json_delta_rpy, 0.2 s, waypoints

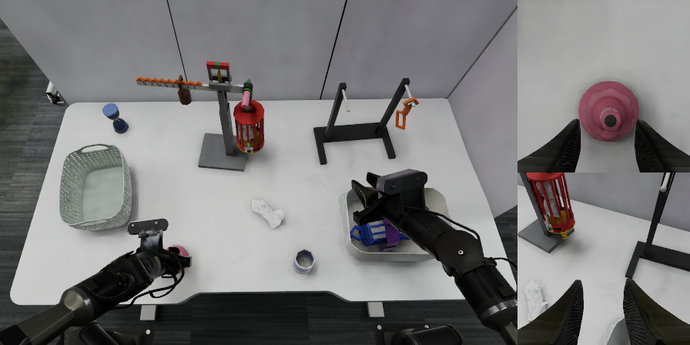R 291 -198 245, 78 41 -47, 46 -89 -1, 29. L 189 222 86, 37 -1 -93, -2 -100 0, 39. Camera -1 11 857, 46 0 -89, -1 -100 0

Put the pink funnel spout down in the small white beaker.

{"right": {"position": {"x": -0.1, "y": 0.1, "z": 0.1}, "rotation": {"roll": -0.3, "pitch": 0.2, "yaw": 0.3}, "grip": 0.30}, "left": {"position": {"x": 8.5, "y": -2.7, "z": -12.4}, "rotation": {"roll": -0.1, "pitch": -1.2, "yaw": 0.1}}}
